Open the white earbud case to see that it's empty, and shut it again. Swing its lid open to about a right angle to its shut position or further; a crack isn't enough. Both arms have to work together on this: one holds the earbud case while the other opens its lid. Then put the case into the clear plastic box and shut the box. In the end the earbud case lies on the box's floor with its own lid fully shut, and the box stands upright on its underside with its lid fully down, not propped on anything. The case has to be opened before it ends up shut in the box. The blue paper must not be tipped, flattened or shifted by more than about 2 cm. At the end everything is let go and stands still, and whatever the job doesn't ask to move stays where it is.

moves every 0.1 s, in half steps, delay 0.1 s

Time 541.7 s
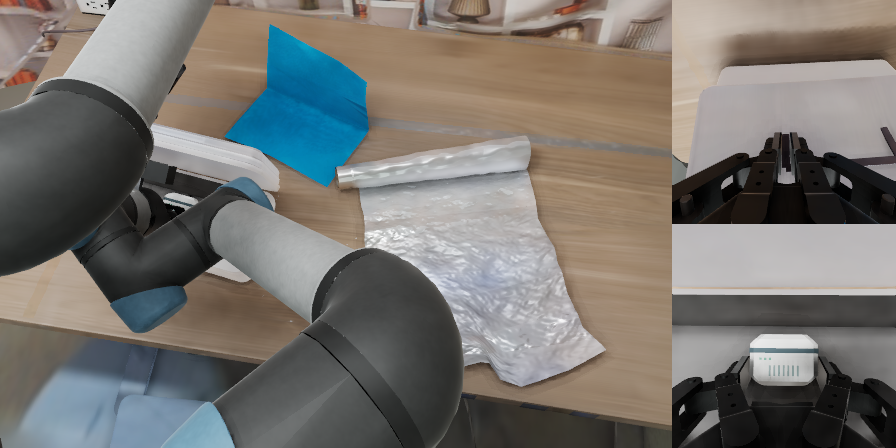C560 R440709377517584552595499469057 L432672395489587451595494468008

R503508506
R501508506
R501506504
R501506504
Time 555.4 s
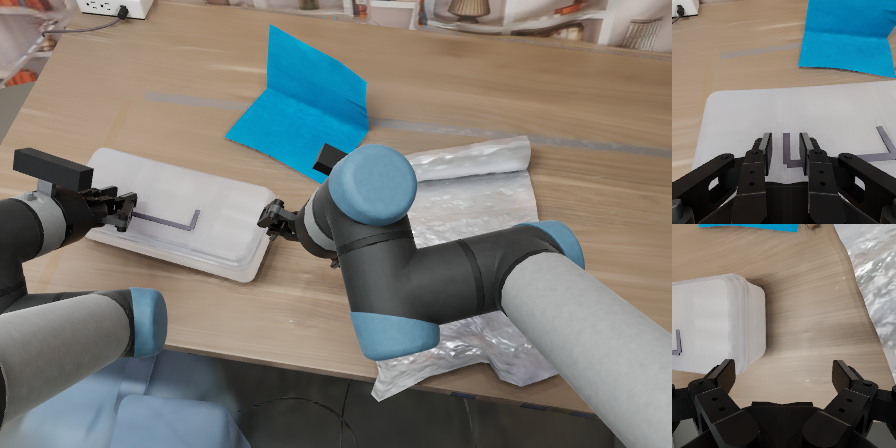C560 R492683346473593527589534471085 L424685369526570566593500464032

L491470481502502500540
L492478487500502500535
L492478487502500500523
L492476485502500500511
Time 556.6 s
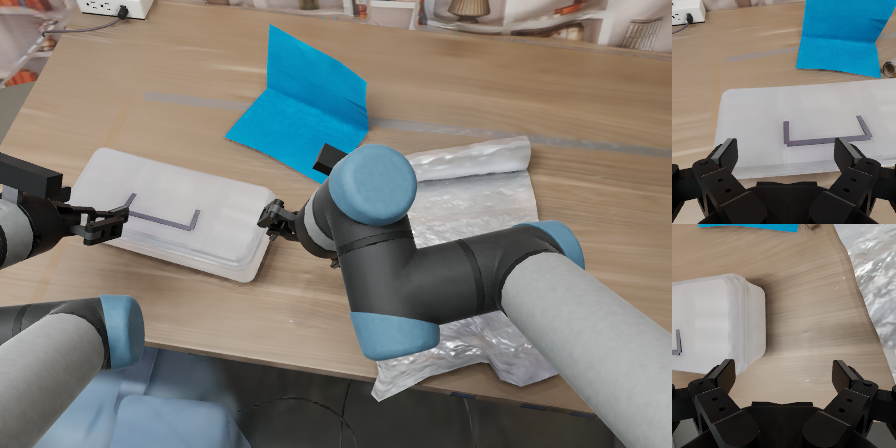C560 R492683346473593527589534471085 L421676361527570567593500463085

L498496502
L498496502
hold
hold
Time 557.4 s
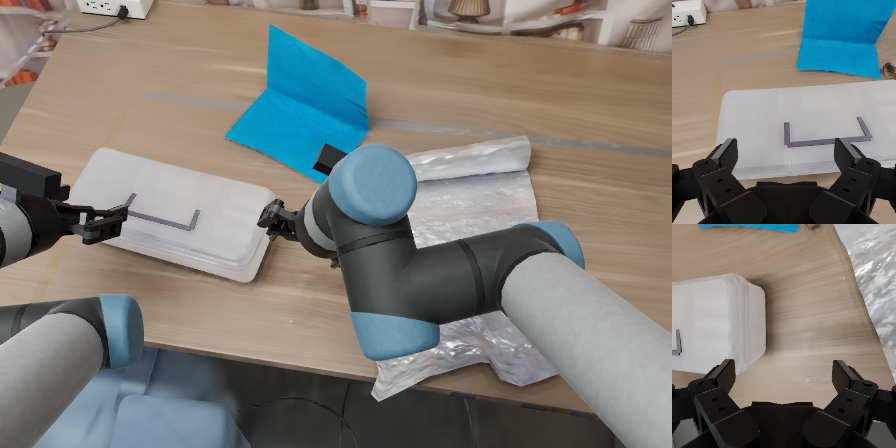C560 R492683346473593527589534471085 L421676361527569567593500463085

hold
hold
hold
hold
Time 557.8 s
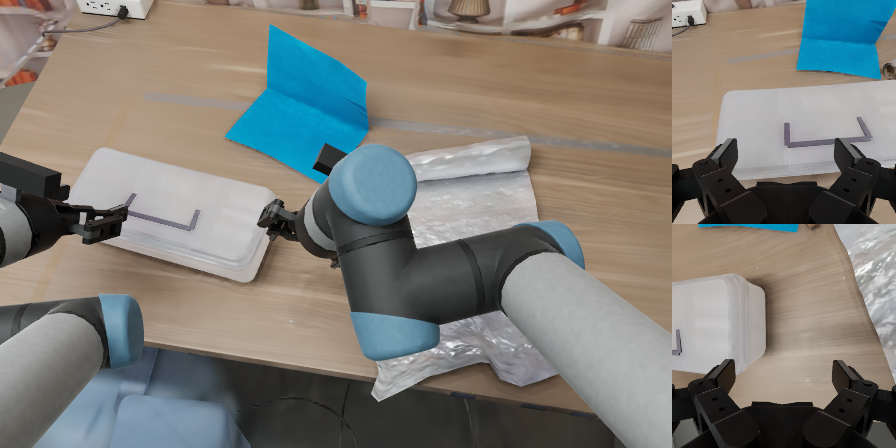C560 R492683346473593527589534471085 L421676361527569567593500463085

done
